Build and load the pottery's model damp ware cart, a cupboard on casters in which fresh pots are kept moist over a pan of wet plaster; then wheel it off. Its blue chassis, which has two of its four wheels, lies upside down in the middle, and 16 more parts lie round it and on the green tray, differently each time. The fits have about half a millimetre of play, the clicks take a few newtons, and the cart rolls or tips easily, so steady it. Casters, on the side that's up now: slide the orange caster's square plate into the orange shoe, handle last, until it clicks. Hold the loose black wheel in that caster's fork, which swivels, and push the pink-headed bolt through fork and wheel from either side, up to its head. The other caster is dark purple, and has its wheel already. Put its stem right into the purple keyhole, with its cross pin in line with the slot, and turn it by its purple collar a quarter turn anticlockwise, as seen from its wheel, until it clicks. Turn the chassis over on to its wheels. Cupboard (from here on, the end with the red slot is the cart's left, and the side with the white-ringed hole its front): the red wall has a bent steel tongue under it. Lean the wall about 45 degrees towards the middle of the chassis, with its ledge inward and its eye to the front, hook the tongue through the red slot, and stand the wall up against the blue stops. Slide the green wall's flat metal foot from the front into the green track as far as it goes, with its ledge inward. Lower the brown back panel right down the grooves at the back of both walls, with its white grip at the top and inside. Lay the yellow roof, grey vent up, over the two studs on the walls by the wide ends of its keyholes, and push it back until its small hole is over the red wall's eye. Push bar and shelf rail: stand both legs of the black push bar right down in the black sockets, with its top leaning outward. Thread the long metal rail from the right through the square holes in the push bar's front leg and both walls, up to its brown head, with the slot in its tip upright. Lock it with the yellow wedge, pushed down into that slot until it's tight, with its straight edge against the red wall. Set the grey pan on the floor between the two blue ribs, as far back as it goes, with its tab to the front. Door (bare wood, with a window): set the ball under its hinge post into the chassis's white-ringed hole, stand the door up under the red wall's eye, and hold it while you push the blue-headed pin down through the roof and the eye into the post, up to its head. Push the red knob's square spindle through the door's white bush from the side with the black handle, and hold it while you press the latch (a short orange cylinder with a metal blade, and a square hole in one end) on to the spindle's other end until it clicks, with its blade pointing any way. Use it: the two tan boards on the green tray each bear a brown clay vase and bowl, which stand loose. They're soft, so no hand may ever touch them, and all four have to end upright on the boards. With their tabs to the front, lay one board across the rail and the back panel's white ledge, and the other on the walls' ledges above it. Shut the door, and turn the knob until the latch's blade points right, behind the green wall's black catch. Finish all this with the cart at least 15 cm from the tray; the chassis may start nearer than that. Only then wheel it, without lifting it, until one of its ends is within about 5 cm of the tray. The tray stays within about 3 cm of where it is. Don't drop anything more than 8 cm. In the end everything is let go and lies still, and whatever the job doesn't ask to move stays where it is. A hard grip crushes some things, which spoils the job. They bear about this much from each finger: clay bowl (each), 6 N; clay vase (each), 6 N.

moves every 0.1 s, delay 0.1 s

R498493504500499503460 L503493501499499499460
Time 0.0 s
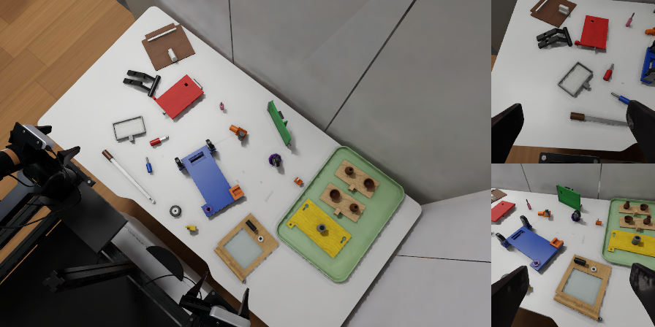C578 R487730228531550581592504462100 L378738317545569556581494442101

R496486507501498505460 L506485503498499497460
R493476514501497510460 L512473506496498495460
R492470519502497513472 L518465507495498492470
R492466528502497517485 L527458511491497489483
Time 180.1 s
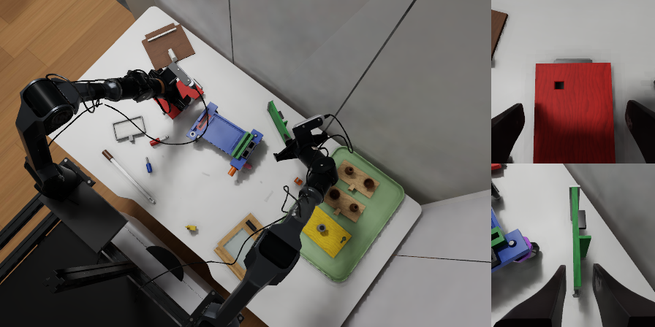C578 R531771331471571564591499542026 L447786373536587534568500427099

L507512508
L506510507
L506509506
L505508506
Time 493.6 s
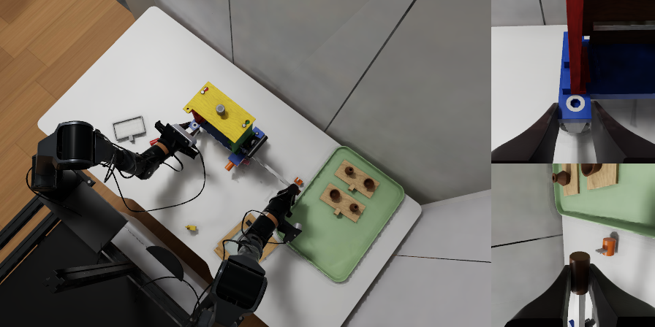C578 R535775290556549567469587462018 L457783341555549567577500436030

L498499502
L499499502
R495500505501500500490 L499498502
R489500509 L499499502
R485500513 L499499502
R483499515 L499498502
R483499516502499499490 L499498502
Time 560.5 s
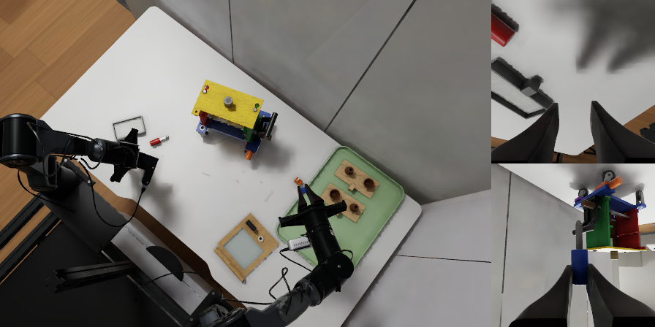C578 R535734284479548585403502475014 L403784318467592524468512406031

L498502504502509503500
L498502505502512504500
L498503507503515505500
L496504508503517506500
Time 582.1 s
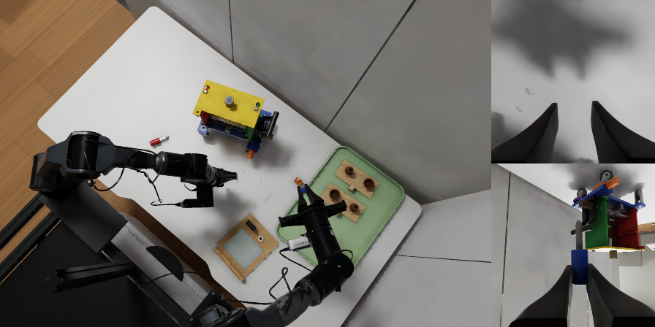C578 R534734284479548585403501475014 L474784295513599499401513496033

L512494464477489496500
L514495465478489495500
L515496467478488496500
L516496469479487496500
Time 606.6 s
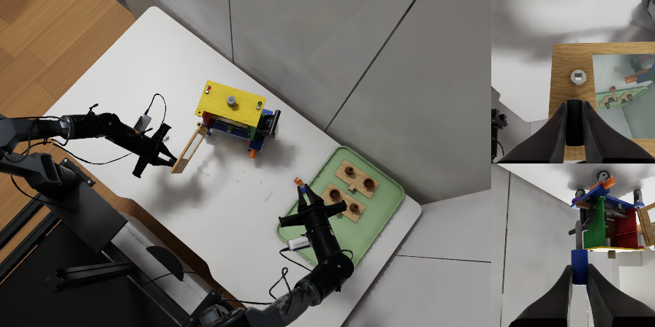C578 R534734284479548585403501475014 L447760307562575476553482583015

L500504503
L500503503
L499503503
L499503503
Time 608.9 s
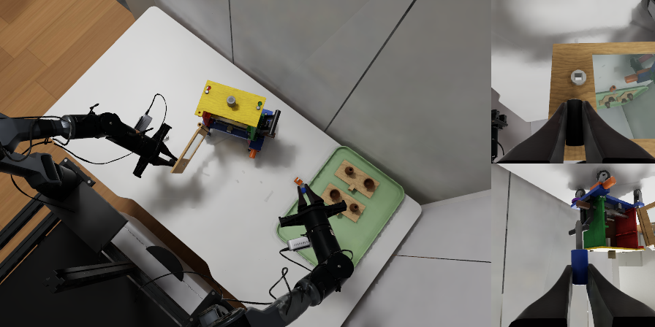C578 R534734284479548585403501475014 L448761307562574476554482582015

hold
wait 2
L499497500
L499494500
L499491500
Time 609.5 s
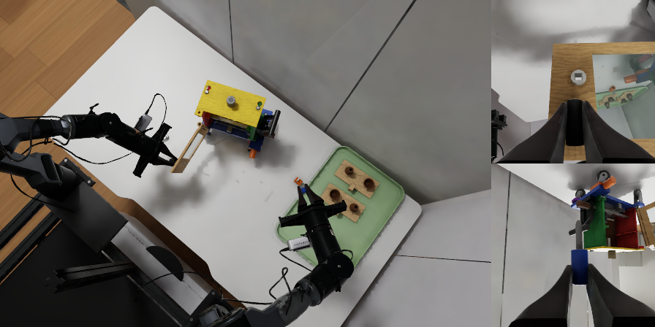C578 R534734284479548585403501475014 L447761308562574476554482582015

L500489501
L500489502
L499490502
L498490501
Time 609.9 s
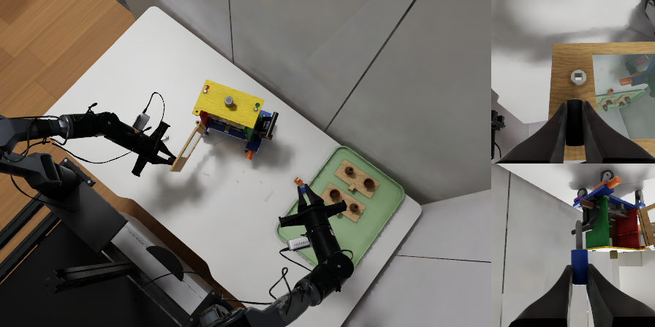C578 R534734284479548585403501475014 L447760308561576477552483584015

L498490501
L499493499
L500496498
L501498497501502498490
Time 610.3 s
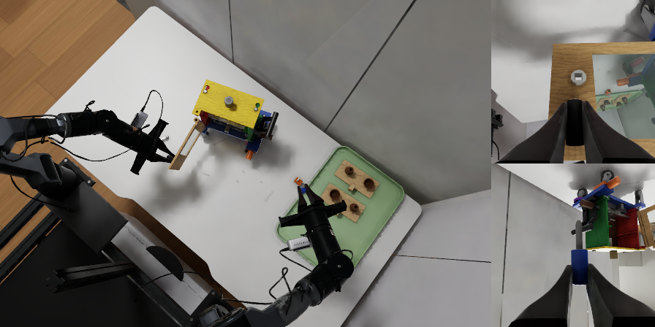C578 R534734284479548585403501475014 L446760310562575478551483584015

L501499497
L501500498
L502500499
L502500499
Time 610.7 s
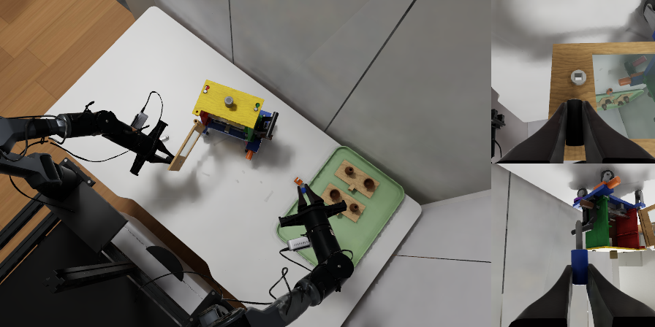C578 R534734284479548585403501475014 L445760309562575477552483584015

L502499499
L501498499
L501498499
L502498500
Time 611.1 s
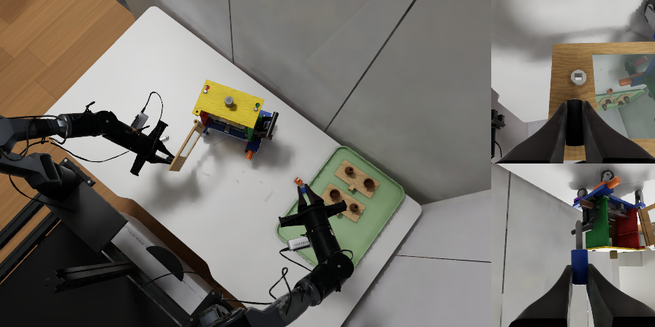C578 R534734284479548585403501475014 L445761309562575477552483584015

L502497500
L502497499
L502497499
L502497499
L502497500
L502497500
L502497499
L502497499
L502497500
L502497500
L502497499
L502497499
L502497500
L502497500
L502497500
L502497499
L502497499
L502497500
L502497500
L502497500
L501499500
L501500500
L501501500
L500503500
L500503500
L500504499
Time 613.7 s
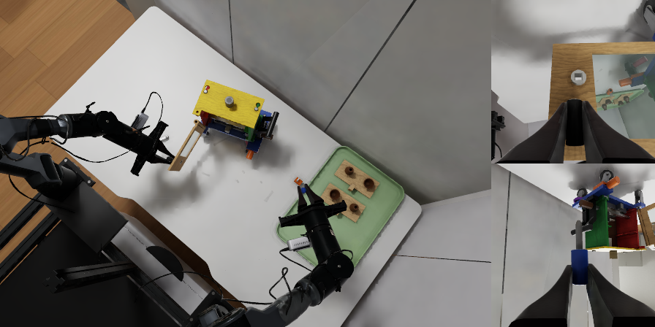C578 R534734284479548585403501475014 L445762309563575477552482584015

L500502500
hold
hold
hold
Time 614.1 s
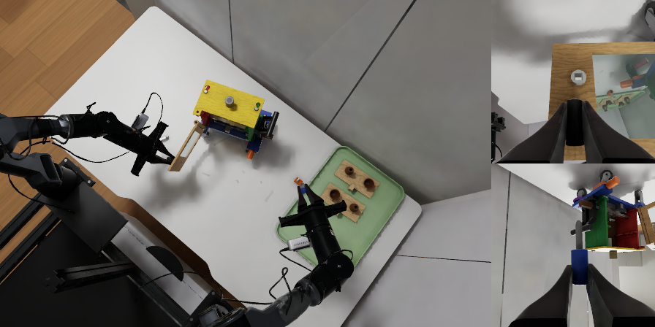C578 R534734284479548585403501475014 L445762309563575477552482584015

R497495505499499500490 L501498501499501500490
R494490510499498500490 L500498502497502500490
R490484518499496500490 L501496502496502500490
R486481524498495500490 L501495503495502500490
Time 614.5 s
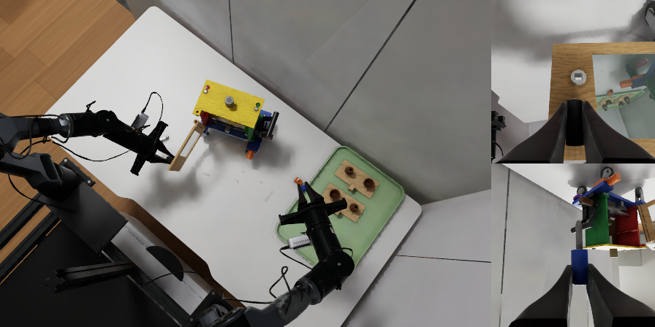C578 R534732286478548585403501474014 L445762310563574476552483584015

R481482529498495500490 L502494502495501501490
R478484532497495500490 L502494502495501502490
R482489527497496500490 L502495502496500502490
R481491528497496500490 L501495502496501502490
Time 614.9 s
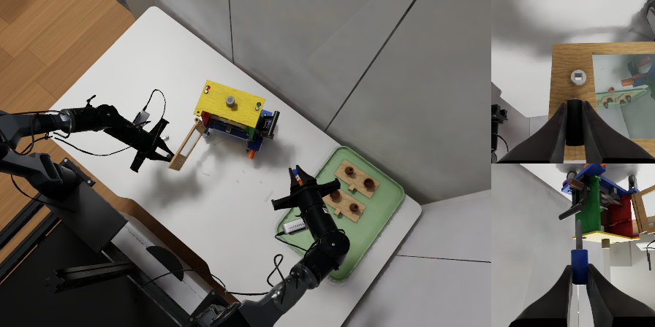C578 R528726294473549583405501468014 L445761310562573472553487584015

R479493529498496500490 L501495502496501502490
R476492531498496499490 L501495502496500502490
R474493531499496499490 L501495501496500502490
R473493531499497499490 L501495502496500502490
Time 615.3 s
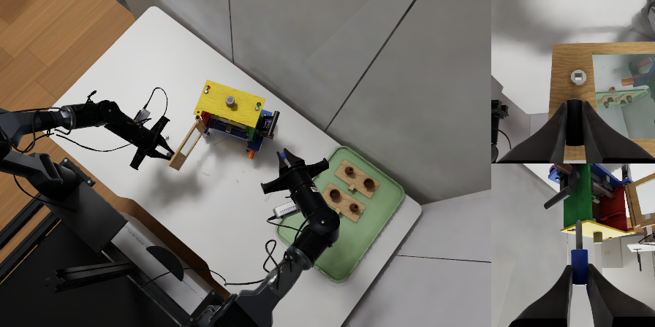C578 R520723305467551580408500462014 L446759311561573469553491584015

R473494531499497499490 L501495502496501502490
R471494530500497499490 L501495502496501502490
R470495529500497499490 L501495502496501502490
R470495528500497499490 L501495502496500502490
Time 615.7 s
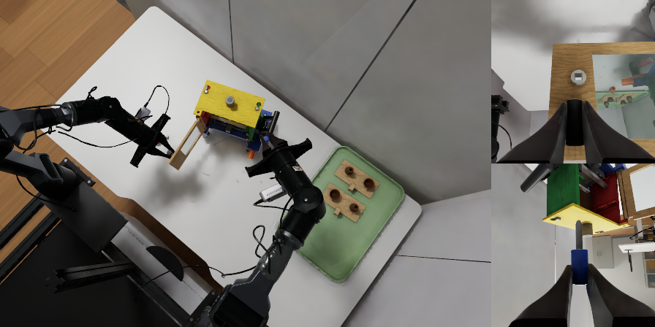C578 R509720315462551577410500456014 L446758312560573467553495584015

R468495527501497500490 L501496501497500501490
R467495526501497500490 L500498500
R467495524501497500490
R466496523501497500490
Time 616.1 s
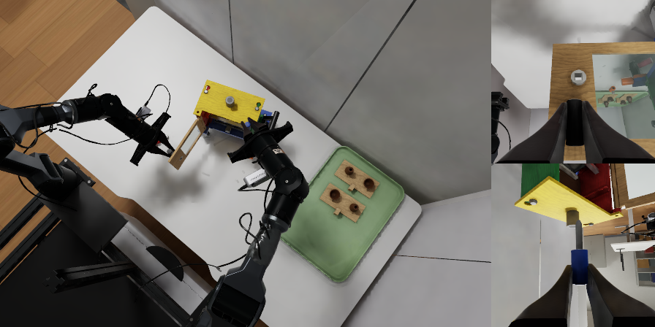C578 R497719323458551575413500451014 L446757313559573465553497585015

R465496522502497499490
R465497521502497500490
R463500520502497500490
R462503519502498500490
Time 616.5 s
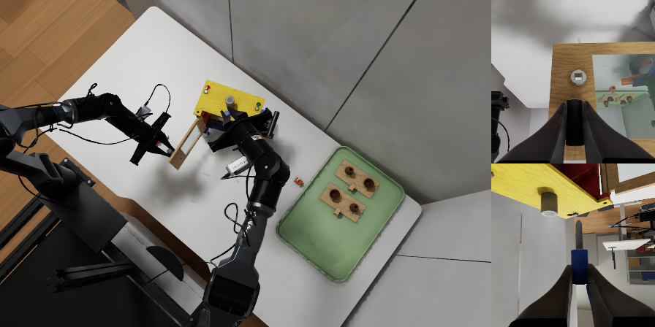C578 R485718330453549573416500446014 L446757313559572465553497585015

R466505517502498500490
R470508516
R476509514502499500490
R479509513
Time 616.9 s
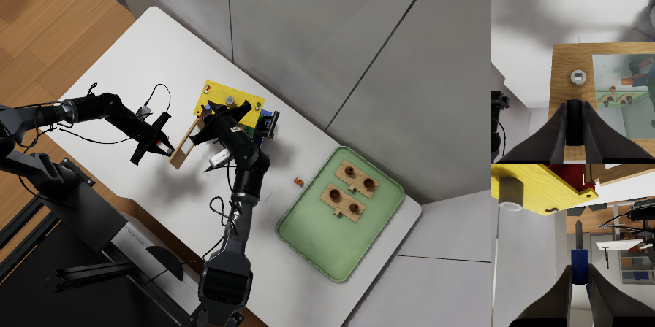C578 R473721335450549572418500443014 L446757313559572465553498585015

R486506509
R490506509
R492506508
R493507508
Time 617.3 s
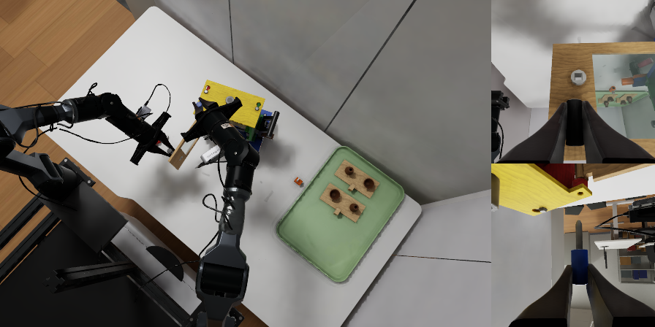C578 R468724337450548572418500443014 L446757313559573465553498585015

R493506507501500500490
R494504507
R495503507
R495502507
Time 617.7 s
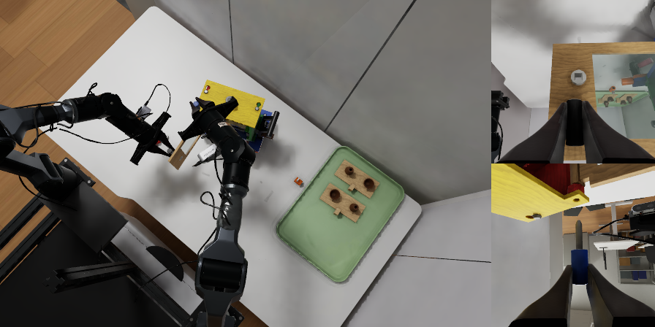C578 R466727339449549571418499442014 L446757313559573465553498585015

R495501507
R497499506
R499498505
R500496504
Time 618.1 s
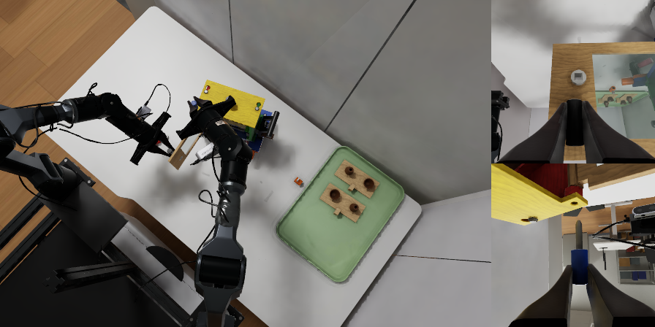C578 R464728340449549571419499442014 L446757313559572465553498585015

R501496503
R501496503
R501496503
R500496503
R500496502
R500497502
R500497502
R500497502
R500497502
R500497502
R500497502
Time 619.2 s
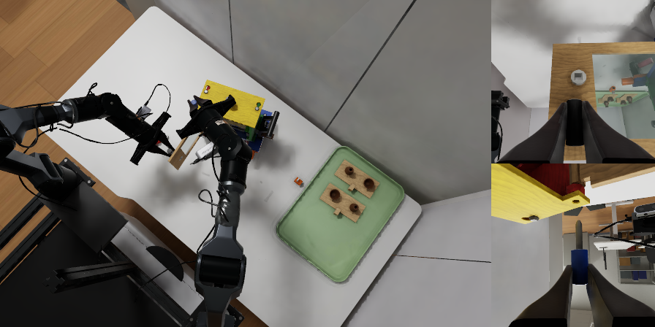C578 R464728341449548571418500442014 L446757313559572465553498585015

R500498501
R500498501
R500498500
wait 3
R500501500 L500499500
R500503500 L500499501499500500490
